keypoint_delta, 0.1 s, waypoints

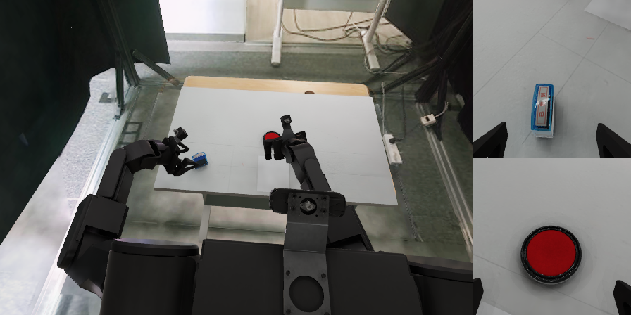R 147 827 664, -24 60 76, 96 1 29, 99. L -149 807 582, 68 63 38, 49 0 -87, 68. Camera 886, 0 81 58, 100 0 0

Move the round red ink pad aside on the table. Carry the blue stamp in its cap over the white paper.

R501502510501505496500502498 L491496509502502490502501500
